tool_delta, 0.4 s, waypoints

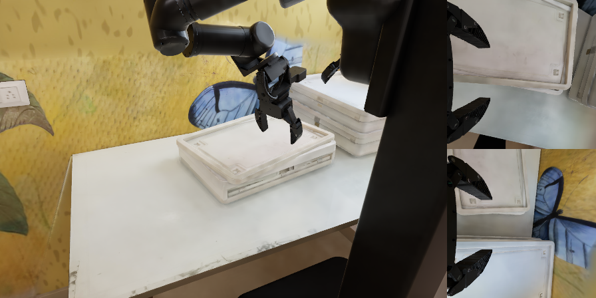R 402 331 1137, -30 81 51, 86 0 51, 105. L 177 448 894, 19 96 22, 70 3 -72, 105. Camera 612, 0 48 88, 100 0 0

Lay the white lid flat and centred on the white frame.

R500500500500500500501 L413458434512531473500
